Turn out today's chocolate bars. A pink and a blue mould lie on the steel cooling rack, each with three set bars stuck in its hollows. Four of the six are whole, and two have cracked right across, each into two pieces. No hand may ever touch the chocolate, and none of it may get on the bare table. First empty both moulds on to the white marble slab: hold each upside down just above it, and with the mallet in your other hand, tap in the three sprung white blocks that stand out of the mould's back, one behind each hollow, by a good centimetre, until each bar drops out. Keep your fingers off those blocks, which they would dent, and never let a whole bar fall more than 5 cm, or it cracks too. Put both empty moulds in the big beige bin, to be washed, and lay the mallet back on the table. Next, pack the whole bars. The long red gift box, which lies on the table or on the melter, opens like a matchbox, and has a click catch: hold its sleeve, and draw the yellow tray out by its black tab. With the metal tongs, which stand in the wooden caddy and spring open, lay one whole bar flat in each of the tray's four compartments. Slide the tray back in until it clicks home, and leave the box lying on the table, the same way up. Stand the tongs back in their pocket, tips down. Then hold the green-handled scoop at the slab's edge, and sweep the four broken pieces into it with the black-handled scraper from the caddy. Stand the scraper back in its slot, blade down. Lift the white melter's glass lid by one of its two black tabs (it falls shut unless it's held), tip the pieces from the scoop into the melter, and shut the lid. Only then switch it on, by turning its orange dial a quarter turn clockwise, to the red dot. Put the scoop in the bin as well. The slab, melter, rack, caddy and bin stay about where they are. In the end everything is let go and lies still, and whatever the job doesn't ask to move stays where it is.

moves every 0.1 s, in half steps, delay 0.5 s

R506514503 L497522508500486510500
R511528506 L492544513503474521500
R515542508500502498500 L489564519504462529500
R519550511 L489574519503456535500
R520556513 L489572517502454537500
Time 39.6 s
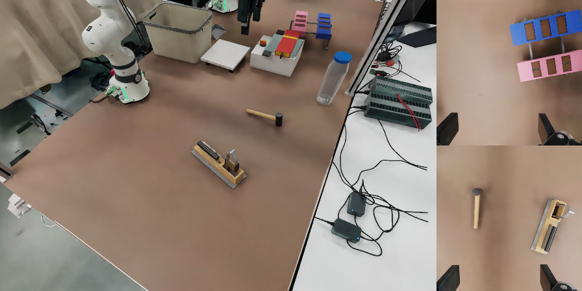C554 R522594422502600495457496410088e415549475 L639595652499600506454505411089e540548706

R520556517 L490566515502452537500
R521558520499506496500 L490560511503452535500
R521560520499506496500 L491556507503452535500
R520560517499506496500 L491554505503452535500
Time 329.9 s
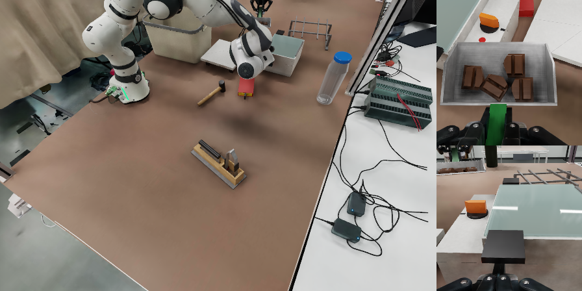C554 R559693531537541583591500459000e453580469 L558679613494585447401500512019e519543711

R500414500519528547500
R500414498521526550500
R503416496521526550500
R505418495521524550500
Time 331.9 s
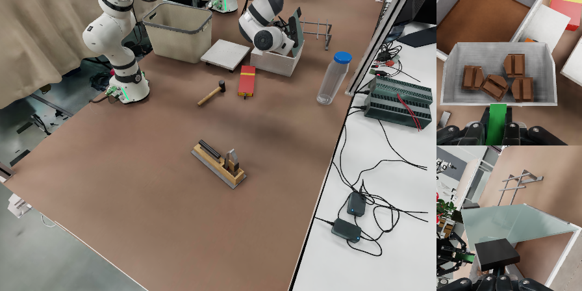C554 R574656524541542581523582447000e445569473 L572674594504593463400501491019e523546697

R512498500503504509500 L509492457532494505490
R510500502503502507500 L506496460536496506490
R508500501503502507500 L505498468530498505490
R508500501501502504500 L507496467530498505490
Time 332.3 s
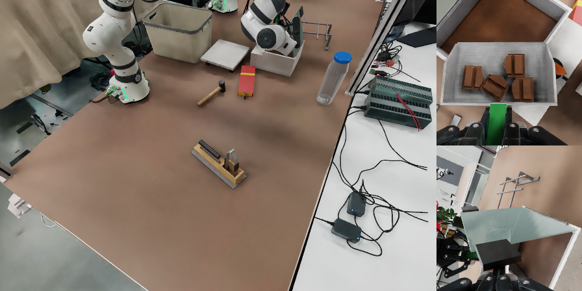C554 R576655523541542581516584449000e445569473 L578673586505597474402501482019e526549689

R508500501 L507496471530498505490
R508500501 L506494473532498505490
R506500501 L507492471532498503490
L505490470532498503490
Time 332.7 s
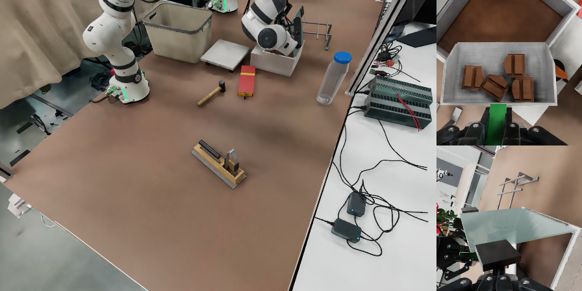C554 R577655522540542581514585449000e446570473 L579672583502600491402500481019e528553682

L505490470532498503490
L504494472526500502490
L504498476516500501490
L503502482510500500490e516528474
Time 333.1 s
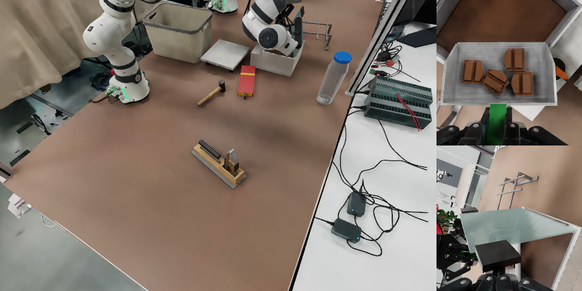C554 R577654523540542581513585450000e446570473 L580670580498600505402499481019e530558674

L502502490506498499490
L499500494
L497500495
L494500497
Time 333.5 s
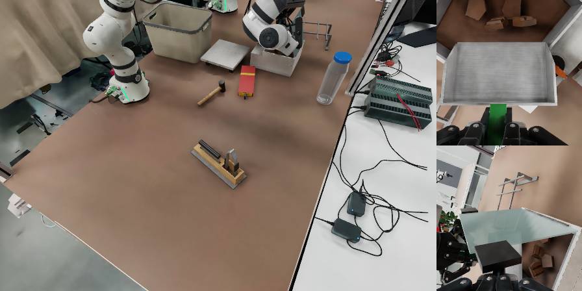C554 R578654523540542581512586450000e447571473 L580668578496598519402499480019e531564667

L494502497
L496502499
hold
hold
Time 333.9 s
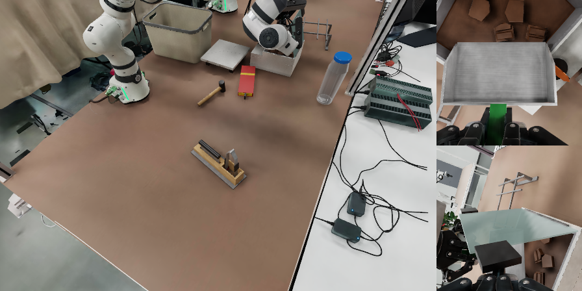C554 R578654523540542581512586450000e447571473 L581668577496598522402501480019e533567664

hold
hold
L492488515
L485474528
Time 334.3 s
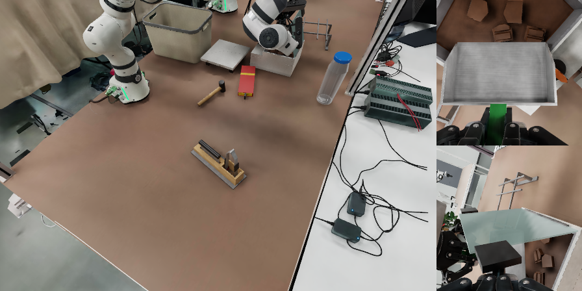C554 R578654523540542581512586450000e447571473 L581669576496597522402501480019e533568664

L476456551
L465440569
L463444567
L456442574498508502490
L449444577495514503490
L434452571493530507490
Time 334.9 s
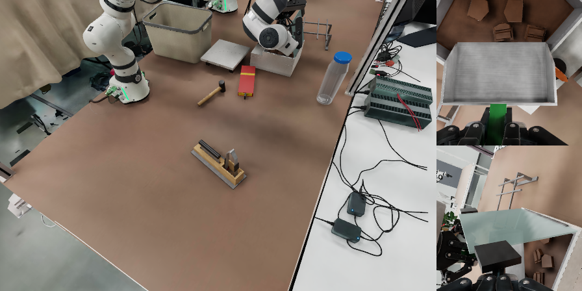C554 R578655523540542581512586450000e447571473 L581668577496597522402501480019e533567664

L422458561490542511490
R493502503498498498500 L408466546488550512490
R489504504497498493500 L401472535486554514490
R480512509494492487500 L397478526484554514490
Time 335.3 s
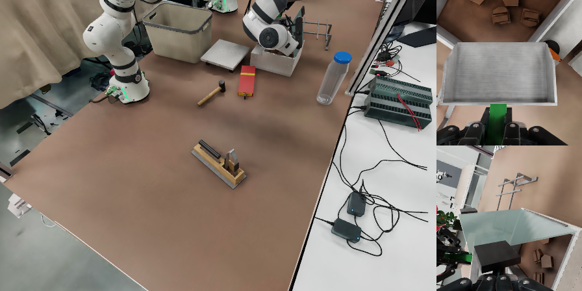C554 R578655523540542581512586450000e447571473 L577660583496597522402501480019e531560671

R472518514491490480500 L396482520484552514490
R461522518488486472500 L397486514482550513490
R456524521487484468500 L395486512482548513490
R454522521487484466500 L394488508481546515490
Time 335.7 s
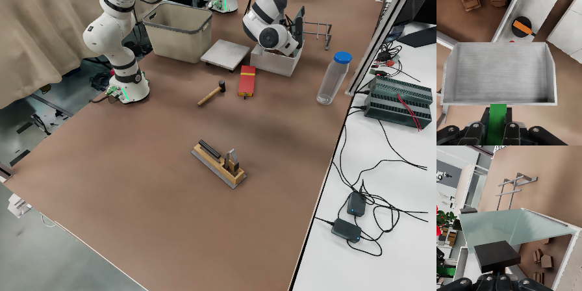C554 R578655523540542581513585449000e447571473 L567653590495598521400495498019e527553681

R453520519487484464500 L392488507483546518490
R455520517488486462500 L394488506483544518490
R455520515486486461500 L394488506483544518490
R457522514486486461500 L394488504483542518490
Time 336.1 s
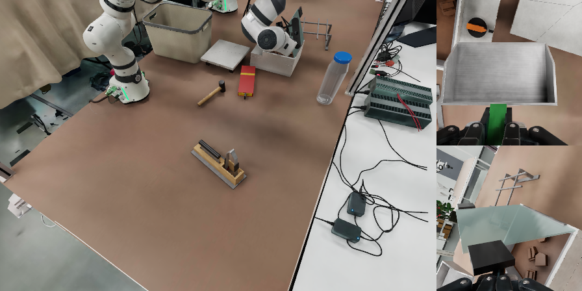C554 R575659524539543581523581446000e447570473 L554649591495598519403491523019e523549687

R460520512488486462500 L394488504483542518490
R464520511488484462500 L394488504483542518490
R468520509488484462500 L394488504483542516490
R474522510488486462500 L394490504483542516490
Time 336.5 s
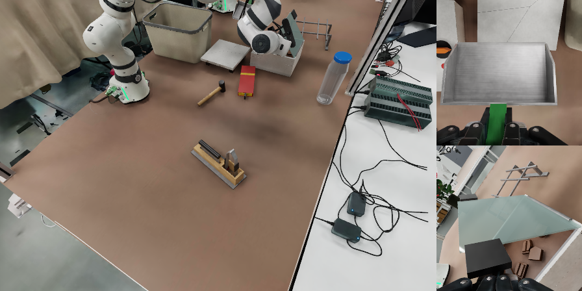C554 R570665527538544581541571443000e446570473 L539647592493598516412486545019e520547692

R480526511490486462500 L394490504483540518490
R484528512490486462500 L394490504483540518490
R486532512490486462500 L396490504483540518490
R490532511492486462500 L398492504483540518490
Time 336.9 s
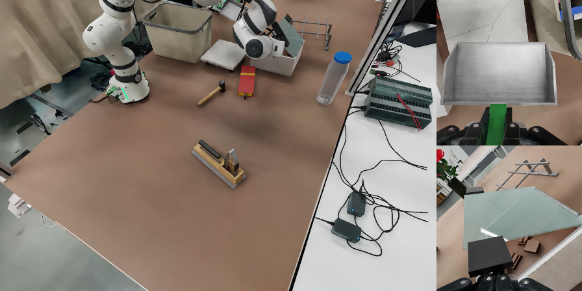C554 R565671529538544581558557442000e446570473 L525644591490599514424484563019e517546695

R495532509492484462500 L396492504485540518490
R499530508491486464500 L396492504485540518490
R503526509493488467500 L396494504485540518490
R507520509495490469500 L396494502485540518490
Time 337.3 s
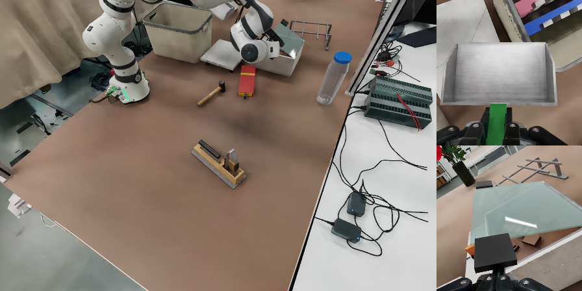C554 R561677530538545581571541443000e446571473 L510642591488598512439483578019e515545698

R511518508495490469500 L397494500485540518490
R513514508496490471500 L397494500485542518490
R517510509498492471500 L397494496485542518490
R519508507500494474500 L396494494485544518490
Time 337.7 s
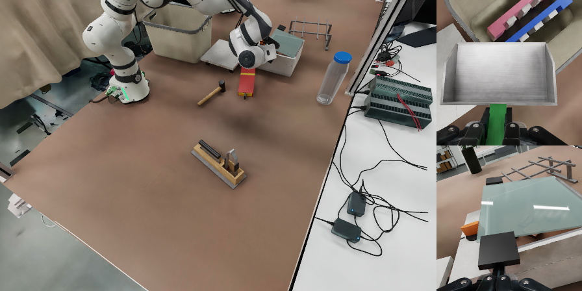C554 R559685530538545581582525448000e449573472 L495641591484598511457483589019e513545699

R521506507499494478500 L394498490485544520490
R521508505501496482500 L393504487485546520490
R522510503502498484500 L393508485487546520490
R520512503504500488500 L395516484487548520490
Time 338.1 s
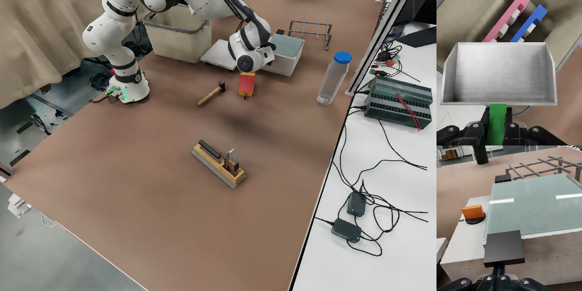C554 R558691530537546581588512453000e450576471 L481640592481598511478485596019e511545699

R520514503505502491500 L400520482486550522490
R509498483505502493500 L416532483486552522490
R500480464505504493500 L432544483486550522490
R499474465505504493500 L456536483489534517490
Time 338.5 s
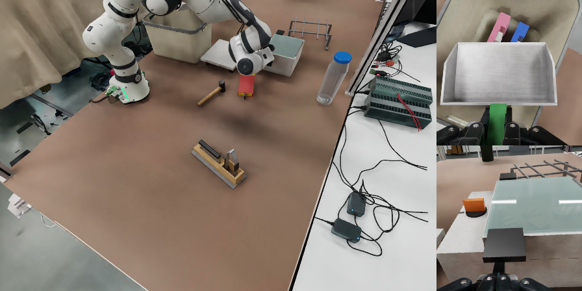C554 R558693531537545581590503457000e452578470 L466639593478597511501489599019e509545698

R490466462505502495500 L472524484492520513490
R479460466505500495500 L482510485495508509490
R470456471505498495500 L484500485495504509490
R471460481505496495500 L486498488495502509490
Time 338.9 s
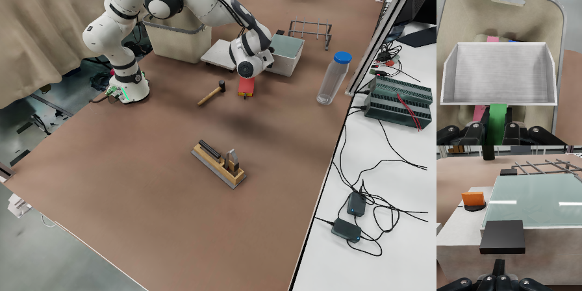C554 R559696530538545581590501457000e453580469 L454642593474596513528495596019e507547694

R468462483505496497500 L485500490495500507490
R470466485507494497500 L491504493497500506490
R470468487507494497500 L494506497
R470470485505494497500 L500506500
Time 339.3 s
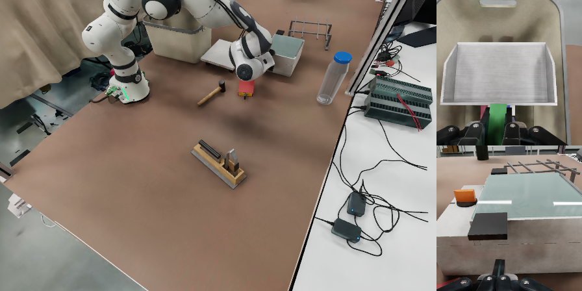C554 R560695523541544580589500455000e452579467 L451646592473595514539497592019e506548691

R470470485505496497500 L502504500
R472470487505496497500 L504502501
R471468489505494497500 L504500503
R473472494505494497500 L501500504
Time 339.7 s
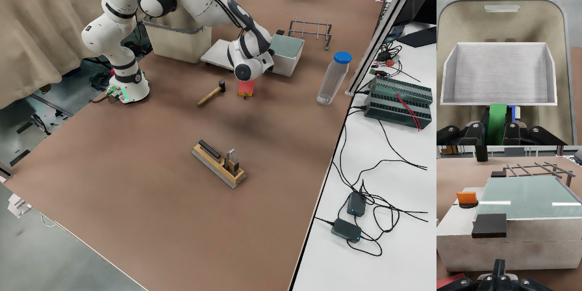C554 R558692520541544580589500454000e450577466 L449645591470595513539500592019e506548691

R476474496505494497500 L501500504
R478476501505496497500
R479478503505496497500
R481478503507496497500
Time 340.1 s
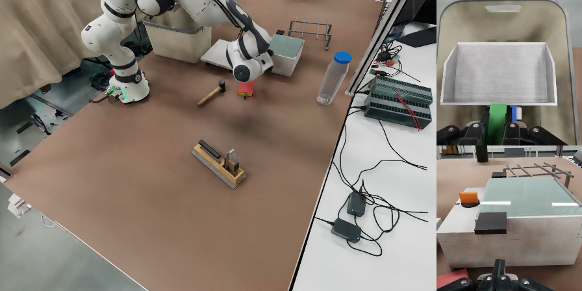C554 R557691518541544580589500454000e448576465 L449646590469594513539500592019e506548690

R481478503507496497500
R486480500505496497500
R490486498
R494492499
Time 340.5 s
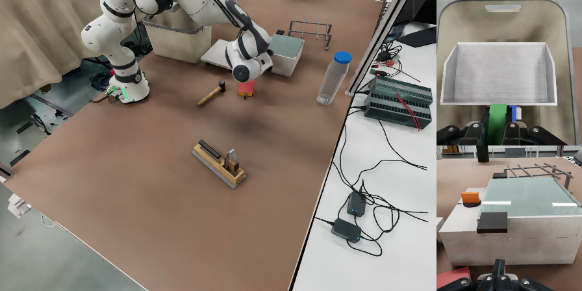C554 R556690517541544580589500455000e448575465 L449646590469594513539500592019e506548690

hold
hold
R504502503
R504502501
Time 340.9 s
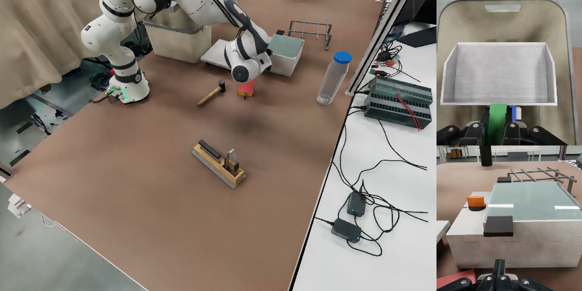C554 R554688517540542582590500456000e447574465 L449646590469594513539500592019e506548690

R504502501
R504502501
R504502501
R504502501
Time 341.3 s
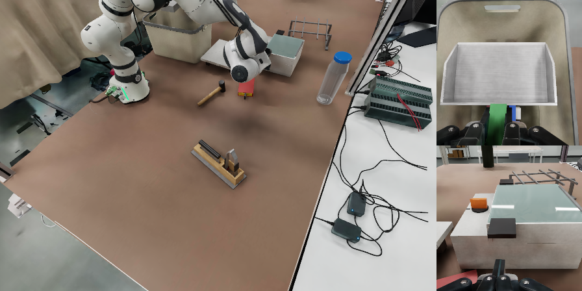C554 R553687517540542582590500457000e446573465 L449646591470594513539500592019e506548691

R504502501
R504502501
R521480497497510508500 L498530500
R535458493496518515500 L498560500
R546444491493522519500 L496576501
R556428491490530525538 L492592501
R560422489487534528538 L488600498
R552432490488532526535 L486588498
R552432492487534530526 L486588498
R552432492487538534516 L488586498
R540452490490530527507 L488562496
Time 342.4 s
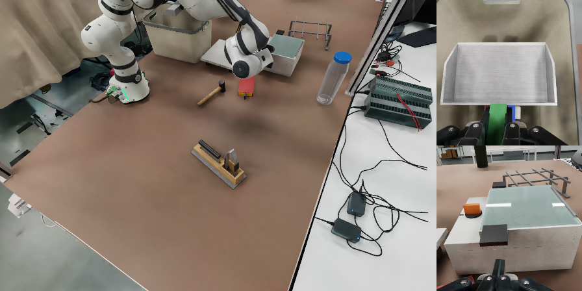C554 R557683516542544579588504452001e445571467 L450652591470595512538501592019e506548690

R541452498487534528500 L488566498
R540456500487538530500 L486572496
R543458507486544536500 L486584498
R544454517486546536500 L486596500
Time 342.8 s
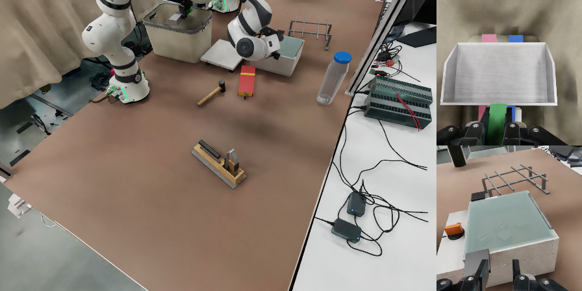C554 R564672516547553571579512439034e441565473 L450665591470595512538500592019e505551685

R538458526486548536500 L484582499
R534464532487550534500 L484566498
R529472537487550534500 L484542498
R524480542487550532500 L485526496
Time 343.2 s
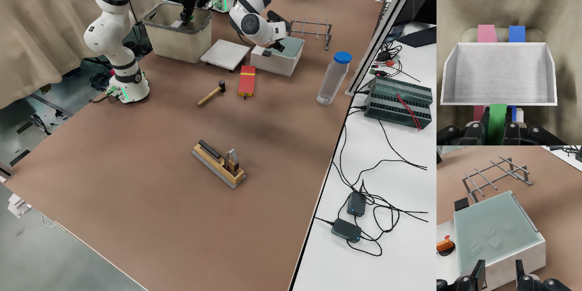C554 R569665516548564560567519428038e439562480 L450675591470595512538500593019e504553681

R516488551487550532500 L484514498
R509496558487550534500 L484510498
R501506569488548535500 L484506498499502504532
R499514573488548535500 L484506498499502504532
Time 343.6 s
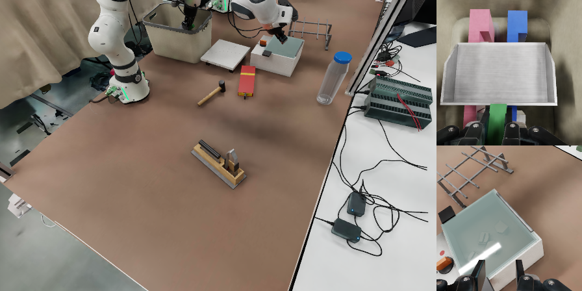C554 R573659521545577546546524415038e438560488 L450687591470595512538500593019e503556675

R496524578488546535500 L484506499500502502531
R494532580487546534500 L486508502502502502521
R493538582485542530500 L488508500502502502512
R491542582485540528500 L492508499
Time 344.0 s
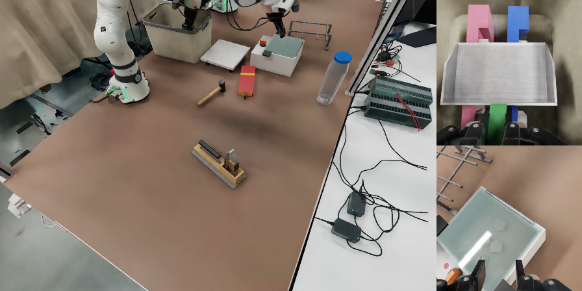C554 R573656529539587530522523405038e437560498 L450689591470595512538500593019e503557674

R489548581486538526500 L499496496
R488552579486538526500 L501486494
R486556575486536524500 L505466495
R487560573486536524500 L509446493
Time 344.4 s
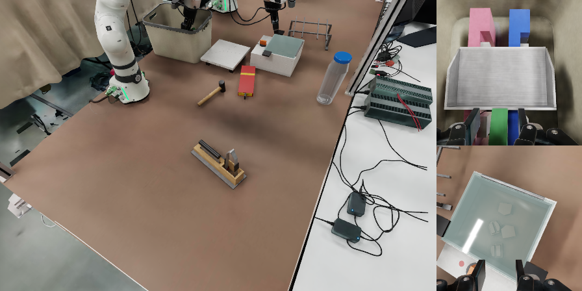C554 R568658540527594518497520402038e438563506 L449688591470595512538501592049e503557674

R488570565486536524500 L512420498
R491578559486536524500 L514398504
R504562541487526516500 L513384510
R514542525491516509500 L512380514
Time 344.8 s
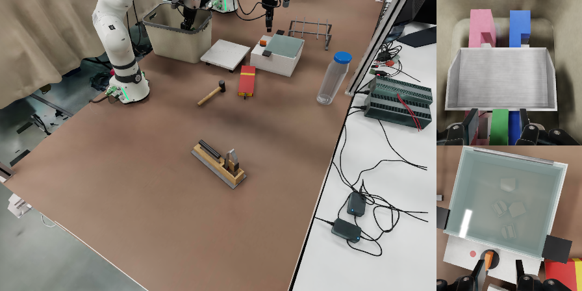C554 R562663552515598510478513403038e441569513 L449688591469594511538501592050e503557674

R518524513494510501500 L512394516505498497500
R517510507496508499500 L513396518505498497500
R511506506496506499500 L513396518505498495500
R509506507 L516406517507496495500
